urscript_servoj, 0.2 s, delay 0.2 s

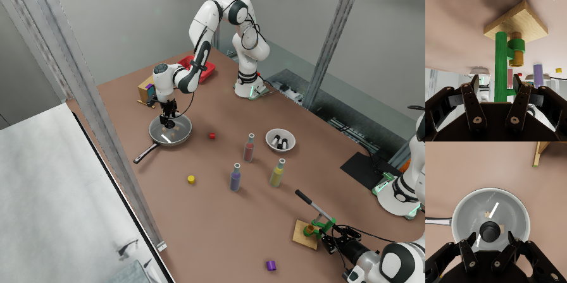R joints 2 22 0 -117 1 139 60, 599 -505 92, 0 0 -100, -86 -52 0, 84. L joints -24 24 36 -128 -60 93 -24, 425 418 119, -25 -82 -51, 96 -28 -2, 61. Camera 1019 443 1100, -39 -52 -76, -80 61 0
servoj([0.0336, 0.3926, -0.0063, -2.0352, 0.0226, 2.4335, 1.0453]) # right
rq_move(12) # right
servoj([-0.4201, 0.4272, 0.6362, -2.2285, -1.0433, 1.6260, -0.4160]) # left
rq_move(80) # left

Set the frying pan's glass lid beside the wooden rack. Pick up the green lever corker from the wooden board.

servoj([0.0395, 0.4193, -0.0097, -2.0065, 0.0147, 2.4245, 1.0549]) # right
rq_move(128) # right
servoj([-0.4113, 0.4349, 0.6228, -2.2299, -1.0781, 1.6338, -0.4015]) # left
rq_move(197) # left
